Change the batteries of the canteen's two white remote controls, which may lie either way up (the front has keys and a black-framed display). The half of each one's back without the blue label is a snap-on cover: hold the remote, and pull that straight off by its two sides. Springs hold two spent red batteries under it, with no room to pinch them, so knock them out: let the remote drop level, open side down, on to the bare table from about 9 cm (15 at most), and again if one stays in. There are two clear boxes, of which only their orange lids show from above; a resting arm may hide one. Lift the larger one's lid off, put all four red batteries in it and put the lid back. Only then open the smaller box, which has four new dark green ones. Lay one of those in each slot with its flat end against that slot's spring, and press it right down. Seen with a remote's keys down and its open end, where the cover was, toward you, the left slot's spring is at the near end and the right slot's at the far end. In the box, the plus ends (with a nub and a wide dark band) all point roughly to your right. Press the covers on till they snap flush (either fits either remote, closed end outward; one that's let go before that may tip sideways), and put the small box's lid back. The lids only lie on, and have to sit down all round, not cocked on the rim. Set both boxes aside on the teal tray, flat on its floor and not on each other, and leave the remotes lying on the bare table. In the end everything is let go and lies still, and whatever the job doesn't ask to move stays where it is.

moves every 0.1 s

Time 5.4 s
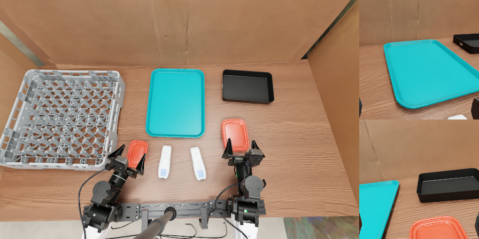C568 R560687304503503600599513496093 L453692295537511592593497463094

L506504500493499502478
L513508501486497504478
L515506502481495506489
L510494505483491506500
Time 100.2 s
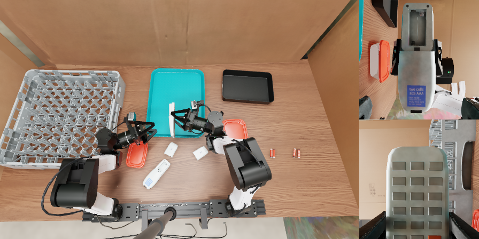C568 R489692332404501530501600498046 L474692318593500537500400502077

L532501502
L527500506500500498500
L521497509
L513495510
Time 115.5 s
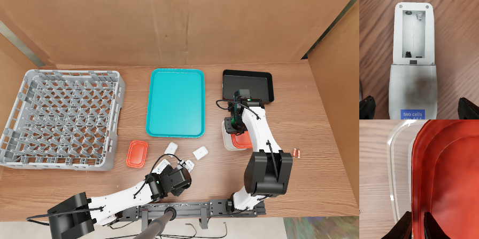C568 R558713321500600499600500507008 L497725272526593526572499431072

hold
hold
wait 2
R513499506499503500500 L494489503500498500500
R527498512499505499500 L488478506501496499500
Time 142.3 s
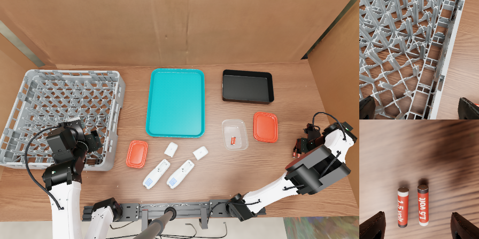C568 R641730301501600500597499476052 L408681307481574565596501528072

R493516496499503502500
R492517495499502503500
R491516495498502503500
R491513495498502503500
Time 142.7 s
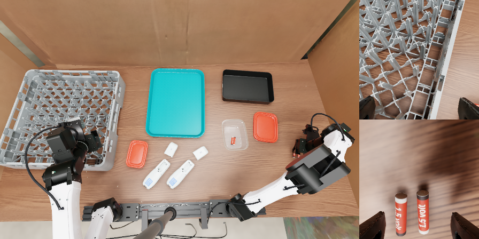C568 R641732301501600499597499476052 L408681307481574565596501528072

R492510496499502502500
R493508496499502502500
R493508496499502502500
R493507496499502502500
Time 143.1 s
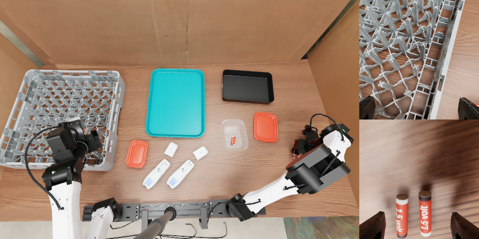C568 R640733300500600499597500475052 L408681307481574565596501528072

R494506497
R496503499
hold
hold
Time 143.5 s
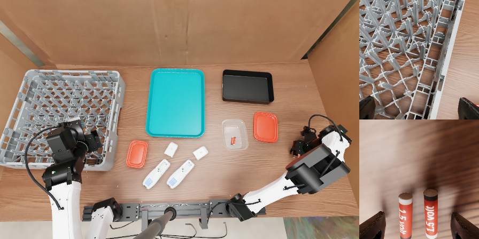C568 R639735300499600498596501474052 L408681307481574565596501528072

hold
hold
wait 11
R501499501500500500460
R501499500500500500460
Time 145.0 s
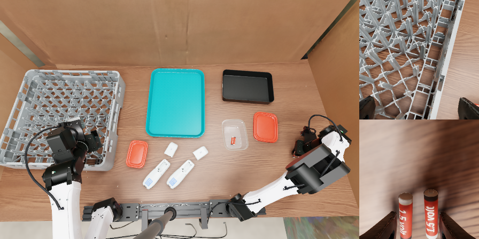C568 R639735300499600498596501473026 L408681307481574565596501528072

R500499500500500500467
R500499501500500500481
R501499501500500500481
R501499500500500500481
R506490504502500497490
R511480508504500495490
R511475508504500495490
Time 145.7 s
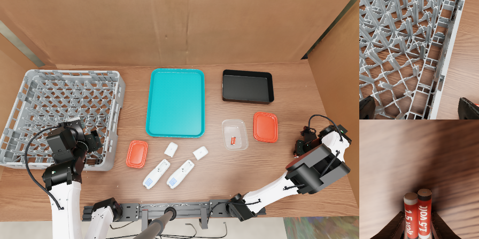C568 R639735300499600498596501473019 L408681307481574565596501528072

R511469508504500495490
R501456510503499496490
R494443513503499496490
R485445517504499495490
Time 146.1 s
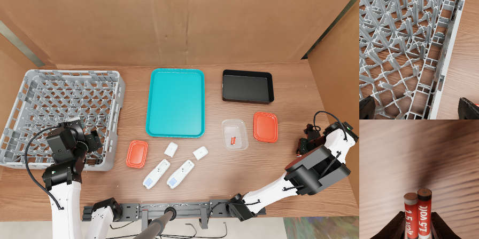C568 R638727299497600497596502473019 L408681307481574565596501528072

R477454522505499494490
R475469519504500496490
R468483514
R461493510500501500490
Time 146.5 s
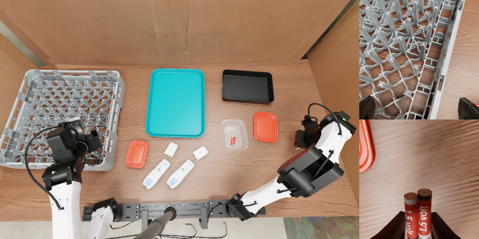C568 R630716306502600501597498476019 L408681307481574565596501528072

R456496512
R469493510
R471492510501502499490
R468493510
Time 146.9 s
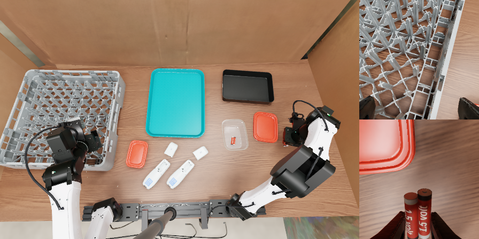C568 R618716309500600499597499477019 L408681307481574565596501528072

R460495513
R470494511
R471494510501502499490
R468495510
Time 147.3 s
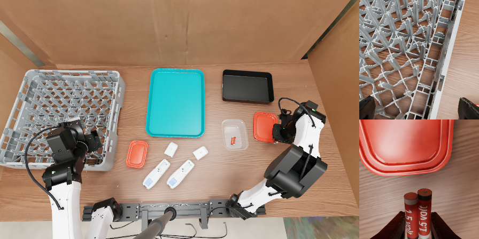C568 R607715312500600499597500478019 L408681307481574565596501528072

R460495512
R470494510
R471494510501502499490
R468495510
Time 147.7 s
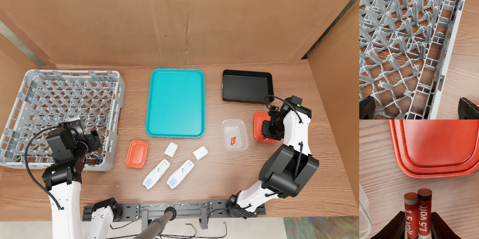C568 R596715316500600498598500478019 L408681307481574565596501528072

R459496512
R469496508
R471495508500503499490
R468495508
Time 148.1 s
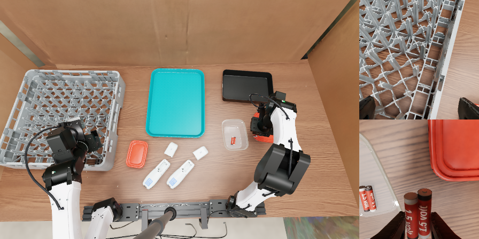C568 R584715320500600498598500479019 L408681307481574565596501528072

R462495511500502499490
R470495508
R476495507501502499490
R481495506
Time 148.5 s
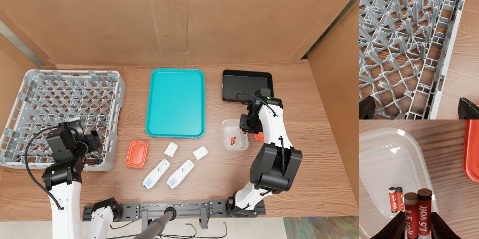C568 R574715323500600498598499480019 L408681307481574565596501528072

R480495507
R483495506
R486495506
R489495506
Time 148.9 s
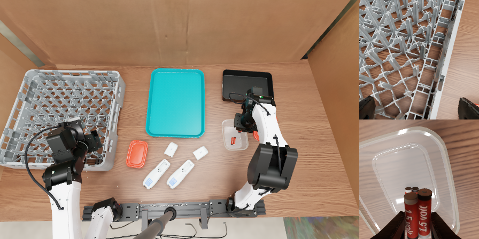C568 R569715324500600498598499480019 L408681307481574565596501528072

R490495506
R491495506501501500490
R491495507
R491495508
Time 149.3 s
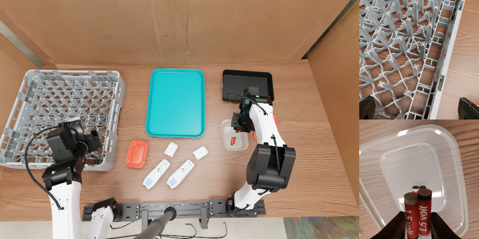C568 R566715324500600498598499479019 L408681307481574565596501528072

R492495508
R495496507
R497497506
R498497505
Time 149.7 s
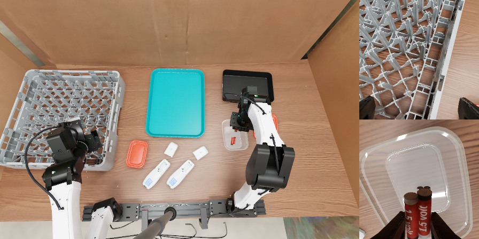C568 R565714325500600498598500479019 L408681307481574565596501528072

R498498505
R498498505
R499499504
R499500502
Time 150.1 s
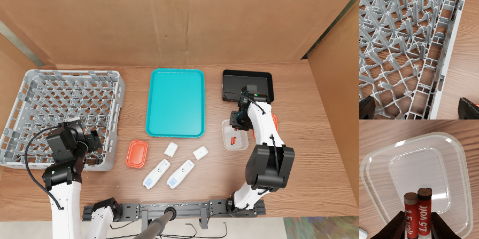C568 R564713326500600499598500479019 L408681307481574565596501528072

hold
hold
hold
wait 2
R501512500
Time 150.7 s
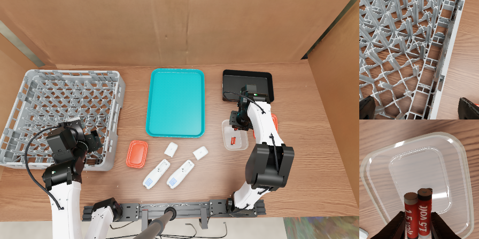C568 R564714326500600499598500479019 L408681307481574565596501528072

R502523500
R501522497
R501527490495500500490
R501527491496500500490
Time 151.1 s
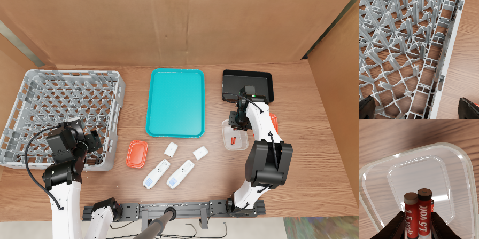C568 R564719328500600501598500479019 L408681307481574565596501528072

R501528491497500500490
R501522489497500500490
R501519489497500500490
R501517491
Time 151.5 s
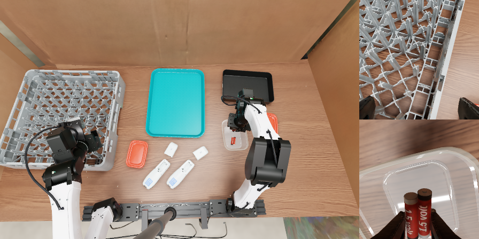C568 R564723328500600501598500479019 L408681307481574565596501528072

R501518490497500500490
R501518490497500500490
R501517490497500500490
R501517490497500500490
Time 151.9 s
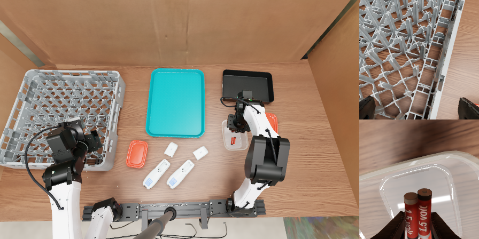C568 R564727328500600501598500479019 L408681307481574565596501528072

R501517490497500500490
R501514489497500500490
R501511490497500500490
R501509490
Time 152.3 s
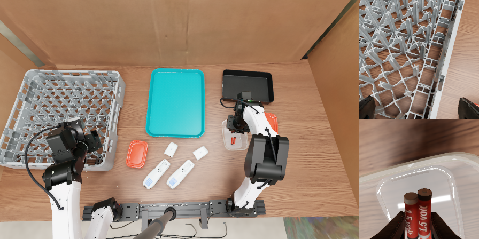C568 R564729328500600500598500479019 L408681307481574565596501528072

R501509491
R501508491
R501508491
R501506492
R501504495
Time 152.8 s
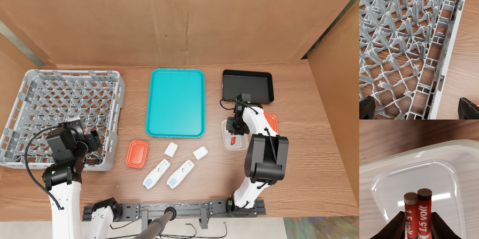C568 R564730326500600498598500479019 L408681307481574565596501528072

R502502498
hold
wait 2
R500500500500500500514
R500500500500500500514
